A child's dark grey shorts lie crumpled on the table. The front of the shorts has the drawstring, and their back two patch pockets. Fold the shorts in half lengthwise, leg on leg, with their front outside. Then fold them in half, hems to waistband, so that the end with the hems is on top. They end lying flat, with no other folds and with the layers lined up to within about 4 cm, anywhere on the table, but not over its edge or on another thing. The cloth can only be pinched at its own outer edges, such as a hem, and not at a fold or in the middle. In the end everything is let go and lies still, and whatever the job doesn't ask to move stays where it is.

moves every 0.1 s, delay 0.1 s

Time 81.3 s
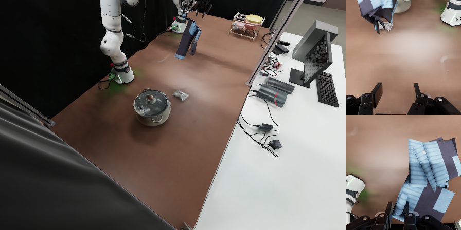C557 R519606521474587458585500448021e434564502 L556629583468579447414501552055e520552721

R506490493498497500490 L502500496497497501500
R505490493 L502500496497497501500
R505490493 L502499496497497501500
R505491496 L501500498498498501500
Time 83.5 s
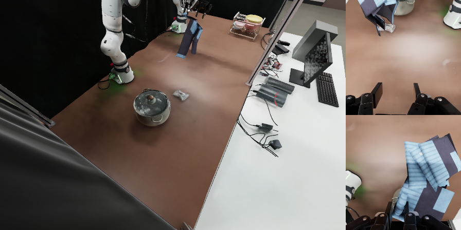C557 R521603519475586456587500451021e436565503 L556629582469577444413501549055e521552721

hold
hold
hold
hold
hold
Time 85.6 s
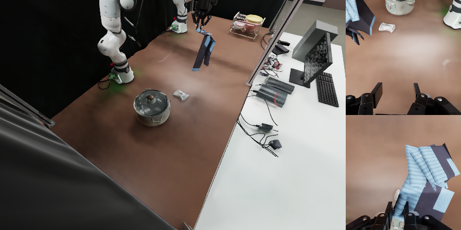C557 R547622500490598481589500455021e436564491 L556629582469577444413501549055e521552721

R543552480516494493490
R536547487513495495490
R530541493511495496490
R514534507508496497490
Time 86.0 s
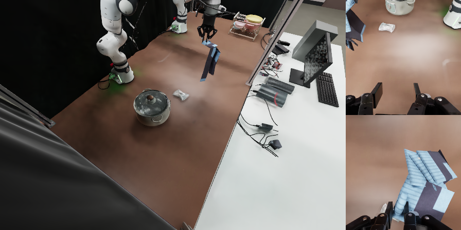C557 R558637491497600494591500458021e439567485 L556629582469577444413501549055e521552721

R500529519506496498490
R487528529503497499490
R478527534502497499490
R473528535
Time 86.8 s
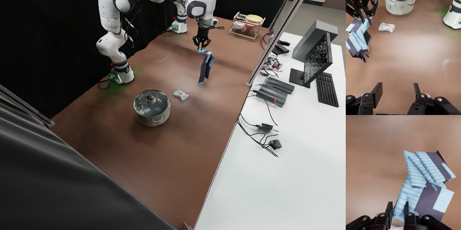C557 R551658501498600499592501462021e435564486 L556629582469577444413501549055e521552721

R484526520
R479523527
R473521535
R462521547
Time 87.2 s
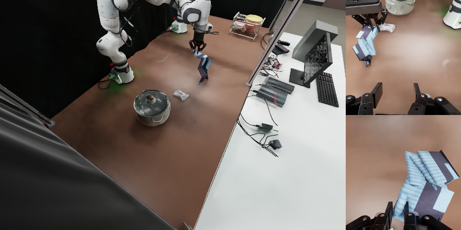C557 R546666505498600499592501462021e433563487 L556629582469577444413501549055e521552721

R454521554
R449522557
R447523557
R448525555
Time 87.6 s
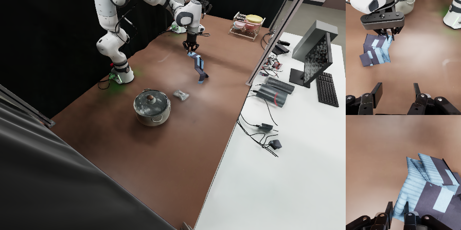C557 R534675518498600500592502462021e428560491 L556629582469577444413501549055e521552721

R450527553
R454530550
R458532548
R463536545
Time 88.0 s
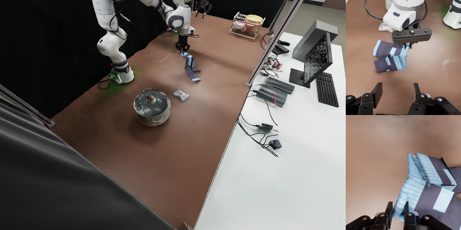C557 R519685532498600499592502461021e423558496 L556629582469577444413501549055e521552721

R466540543
R471543540
R475547539
R479547538
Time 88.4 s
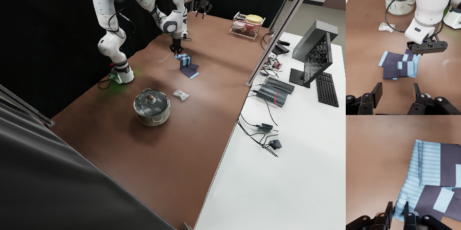C557 R507697541499600499592501460021e425558498 L556629582469577444413501549055e521552721

R482546537
R486543534
R488541532
R492534528
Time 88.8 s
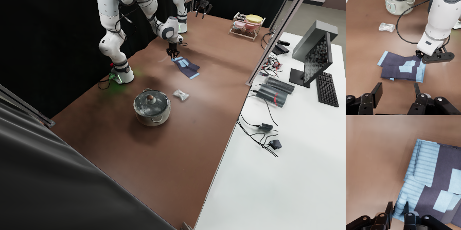C557 R500710548499600498592500461021e432562499 L556629582469577444413501549055e521552721

R494528526
R497520523
R500515520
R503510518
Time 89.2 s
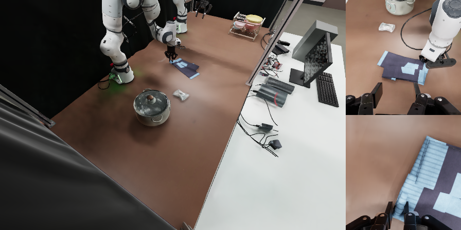C557 R496718552498600499592501460021e438566500 L556629582469577444413501549055e521552721

R504507516
R505505515
R506503515
R506503514
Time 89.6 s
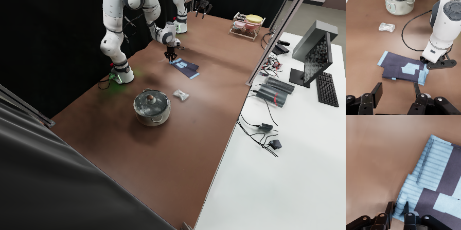C557 R495719553498600499592501460021e439566501 L556629582469577444413501549055e521552721

R506502514
R506502514
R506502513
R505502510
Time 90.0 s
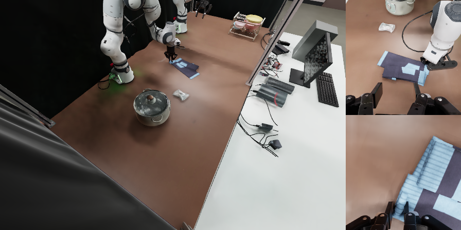C557 R496719554499600499592500461021e440567501 L556629582469577444413501549055e521552721

R503502505
R502501501
hold
R499501498
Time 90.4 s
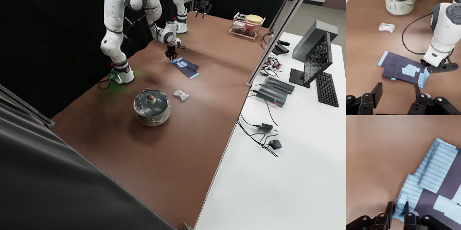C557 R497720557500600500592500461021e441568501 L556629582469577444413501549055e521552721

R498501498
R498501498
R498500498
R498500498
R498500498
R498500498
R498500498
R498500498500500500514
R498500499500500500512
R498500499500500500512
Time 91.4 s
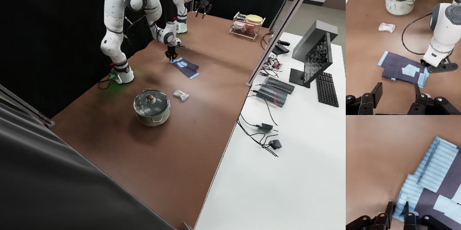C557 R497720556499600500592500461024e441568501 L556629582469577444413501549055e521552721

hold
R501498500
R502498500
R502498500
R502498500
R502498500
R502498500
R502498500
R502492500
R501486500
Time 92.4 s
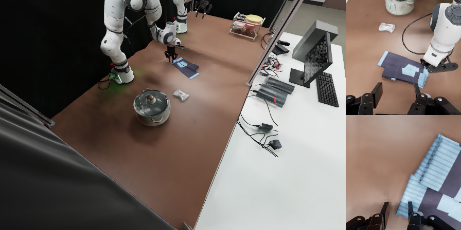C557 R496720556499600500592501461033e441568501 L556629582469577444413501549055e521552721

R504480503500510500500
R504475506500521501500
R504479507499530501500
R505484509499534502500
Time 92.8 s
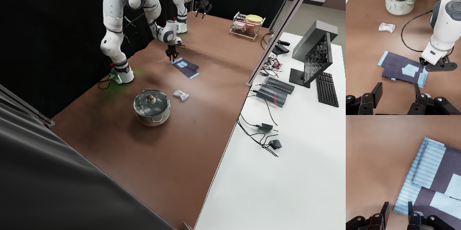C557 R499716556501600500587500451033e439566501 L556629582469577444413501549055e521552721

R502491508499525502500
R499496506500515502500
R498499504500508502500
R497500502499504502500
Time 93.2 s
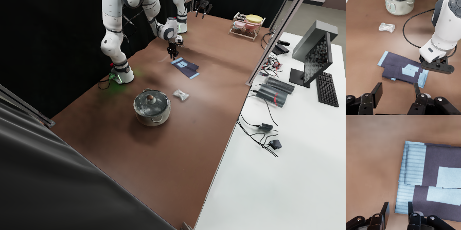C557 R500713558501600500574499433033e437565502 L556629582469577444413501549055e521552721

R497500502499503502500
R497500503
R497499503
R498499502
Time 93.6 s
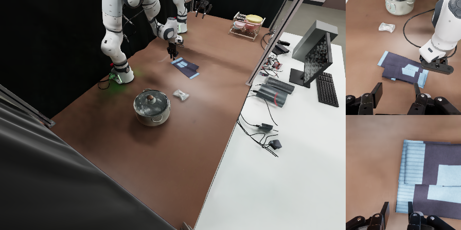C557 R500713558500600500572500431033e437565503 L556629582469577444413501549055e521552721

hold
hold
hold
hold
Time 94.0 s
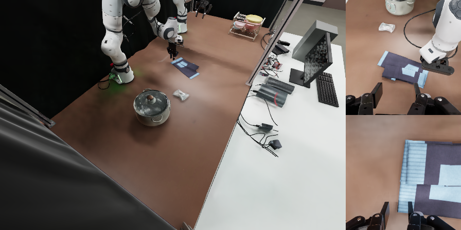C557 R499713559499600499572500430033e437565503 L556629582469577444413501549055e521552721

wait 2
R501507499500503500500
R502514498500507500500
R503519498501509500500
R503523499501509500500
R504523502502506499500
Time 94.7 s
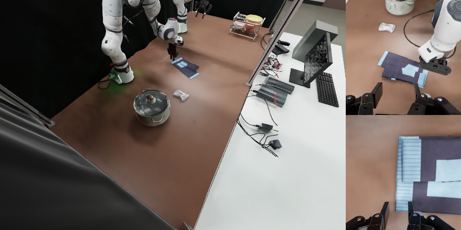C557 R499715557498600498567500426033e438566504 L556629582469577444413501549055e521552721

R504522504502503499500
R505518505
R505515506
R505512506
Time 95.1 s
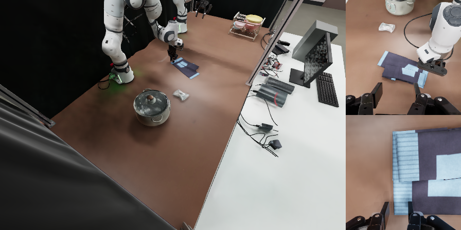C557 R499719556498600498563500423033e440567505 L556629582469577444413501549055e521552721

R505510505
R504508505
R504508505
R504508505
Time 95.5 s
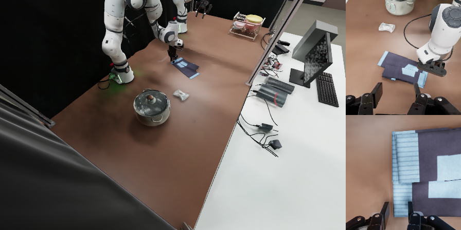C557 R499719556497600499563500422033e441568505 L556629582469577444413501549055e521552721

R504508505
R503507504
R502506503
R501503501
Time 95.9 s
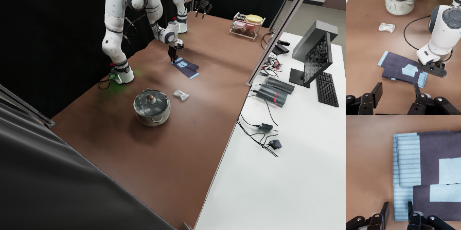C557 R500721557499600499564500423033e442569505 L556629582469577444413501549055e521552721

R501502501
R501502501
R501502501
R501502500
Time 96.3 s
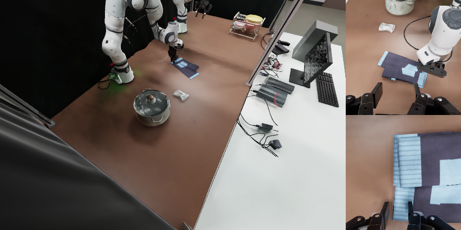C557 R500721557499600500564500423033e442569505 L556629582469577444413501549055e521552721

R500502500
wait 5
R500500499
R500497499
R499497499500500501468
R499497499500500501468
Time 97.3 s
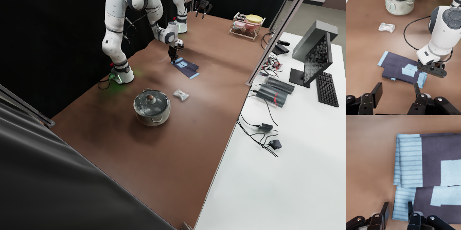C557 R501721558500600500564500423031e442569505 L556629582469577444413501549055e521552721

R498498499500500501471
R499499496499500501480
R499499496499500501485
R499498497499500501486
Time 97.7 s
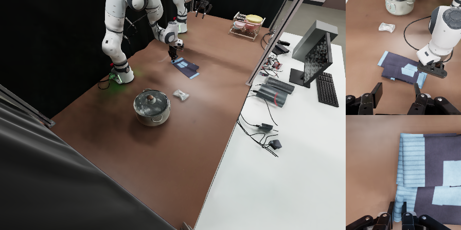C557 R501721558500600500564501423015e442569505 L556629582469577444413501549055e521552721

R499498497499500501486
R499498497
R499498497
R499498497
R499498497
R499498498
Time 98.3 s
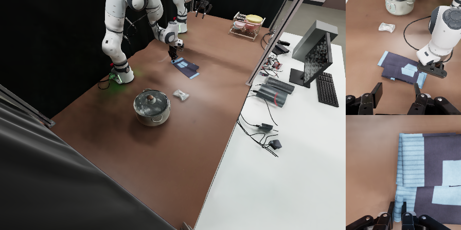C557 R501720558499600500564500423014e442569505 L556629582469577444413501549055e521552721

R498498499
R497499500
R497499502
R497499502
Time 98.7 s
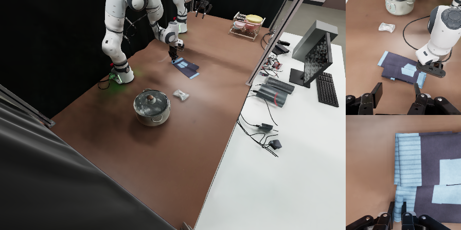C557 R501720557499600499563500423014e443569504 L556629582469577444413501549055e521552721

R497499502
R497499502
R497499502
R498499501
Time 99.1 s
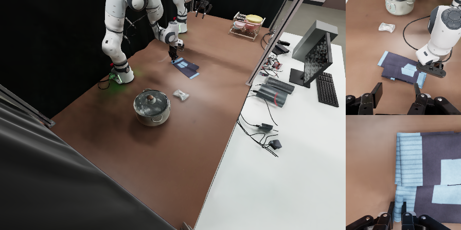C557 R501720557499600499564500423014e442569504 L556629582469577444413501549055e521552721

hold
hold
hold
hold
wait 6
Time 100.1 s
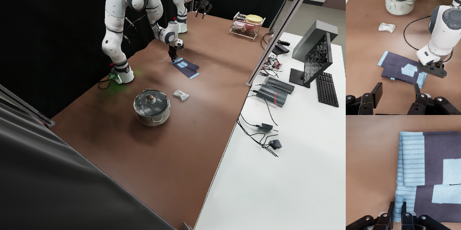C557 R500720558498600499564501423014e442569504 L556629582469577444413501549055e521552721

hold
R502499500
R502499500
R502486500
R501474500
R501455498
R500441496
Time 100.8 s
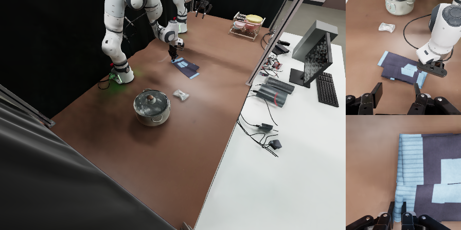C557 R501717558499600501563501423014e439567504 L556629582469577444413501549055e521552721

R501432490499497500490
R502428486498496500490
R502427481498495500490
R503427479498495500490
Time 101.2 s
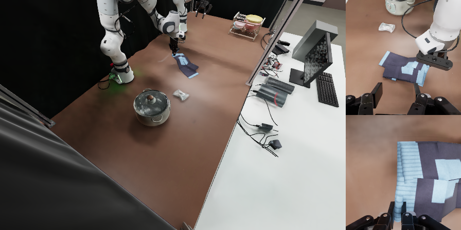C557 R503698556499600502565502424014e427560502 L556629582469577444413501549055e521552721

R504427479498494500490
R506426480498494500490
R508425481499493500490
R510425482499493500490
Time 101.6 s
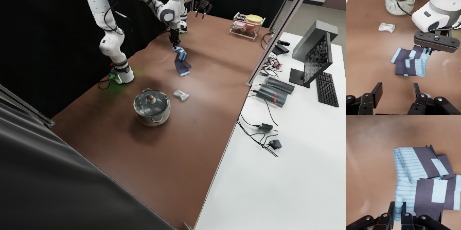C557 R504678550499600500568501427014e410554503 L556629582469577444413501549055e521552721

R512425481499493501490
R513425479498493502490
R514426478497493504490
R516427478496493505490
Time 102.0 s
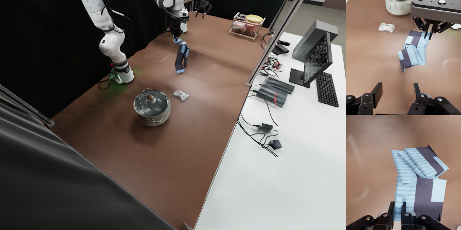C557 R507656544500600498573499432014e400553504 L556629582469577444413501549055e521552721

R517431478494493506490
R519434476492493507490
R521441473490493508490
R523447473489494509490
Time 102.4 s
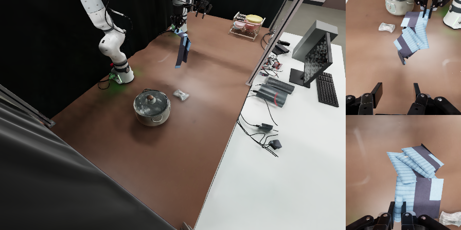C557 R508636538495600493578499437014e399553504 L556629582469577444413501549055e521552721

R526455474488494510490
R527461475487495510490
R528465477487495510490
R527466479487495510490
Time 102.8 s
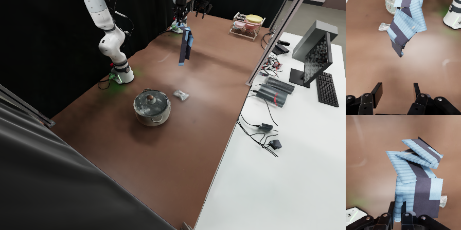C557 R511622530488597481582499442014e406554502 L556629582469577444413501549055e521552721

R527467481487496510490
R527467481487496510490
R527469482488496509490
R527470482489497509490
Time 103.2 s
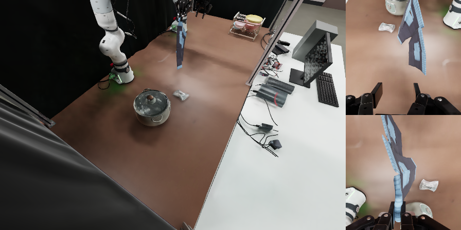C557 R514612524481592467585499448012e419557501 L556629582469577444413501549055e521552721

R525476484491498507490
R524481486492499506490
R521489491495500503490
R518495494497501502490
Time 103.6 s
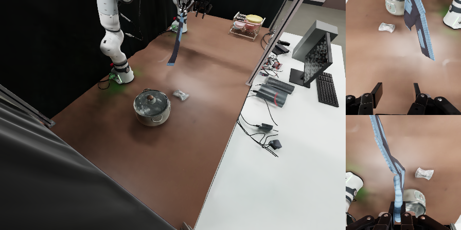C557 R517604520476587458588500452012e429561502 L556629582469577444413501549055e521552721

R515499495
R512499494
R511500494
R511500494
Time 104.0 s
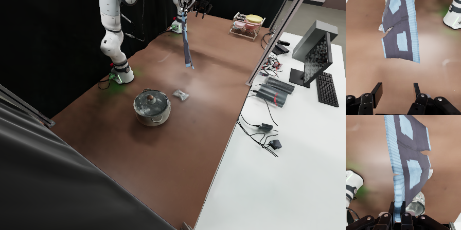C557 R518603520475587457588502452012e433563503 L556629582469577444413501549055e521552721

R510501496
R508501498
R505500499
R502499500
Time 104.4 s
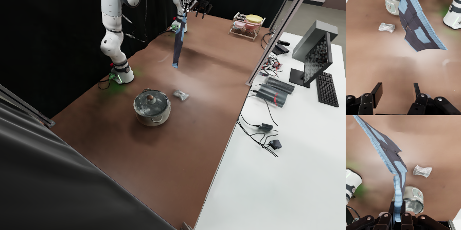C557 R521604519474586456587501451012e436564503 L556629582469577444413501549055e521552721

R499498501
R498498501
R498499501
R498500500
